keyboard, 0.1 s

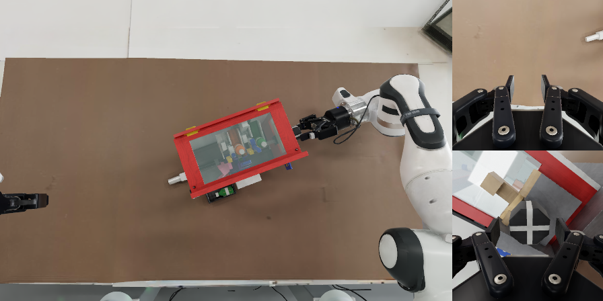R 243 777 168, -94 4 -35, -16 84 52, 69. L -399 546 -31, -1 100 0, 100 1 7, 40. Camera 890, 2 99 14, 100 -2 0

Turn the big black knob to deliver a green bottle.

R> d8 w3 x1
